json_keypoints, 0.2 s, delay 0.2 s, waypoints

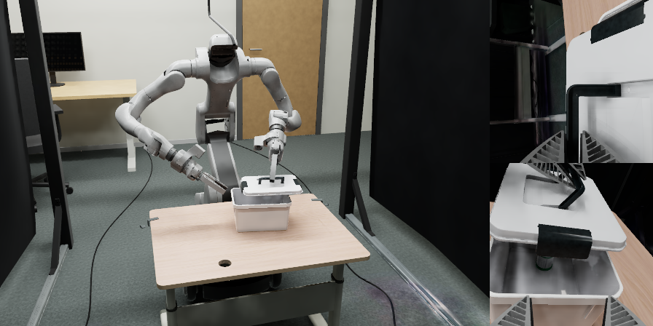R 463 -98 165, 36 76 -54, 93 -28 23, 66. L 520 100 217, 78 -30 -55, -55 9 -83, 12. Camera 2142 -414 904, -91 22 -34, 24 97 0
{"right": {"points": [419.7, -189.1, 230.0, 423.4, -85.6, 155.6, 503.5, -110.0, 175.3]}, "left": {"points": [426.2, 136.4, 282.7, 510.8, 101.4, 203.5, 528.6, 98.6, 230.4]}}

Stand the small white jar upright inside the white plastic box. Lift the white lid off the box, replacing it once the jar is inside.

{"right": {"points": [424.6, -209.9, 158.9, 429.8, -105.9, 84.9, 509.9, -126.5, 113.2]}, "left": {"points": [414.7, 96.5, 276.4, 503.4, 60.2, 203.5, 514.3, 58.7, 220.3]}}
